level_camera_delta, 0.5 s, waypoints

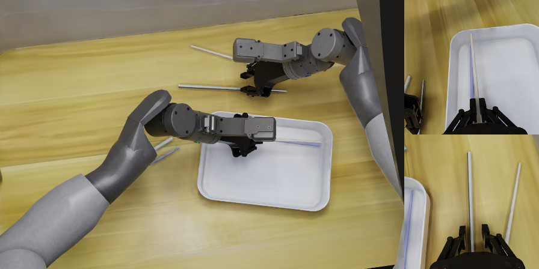R 97 1057 391, -59 81 4, 3 -3 100, 25. L 119 1030 255, 70 71 5, -6 12 -99, 6. Camera 1100, 0 97 25, 100 0 0

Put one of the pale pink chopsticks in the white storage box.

R497510499498503503501 L511502499502506502494
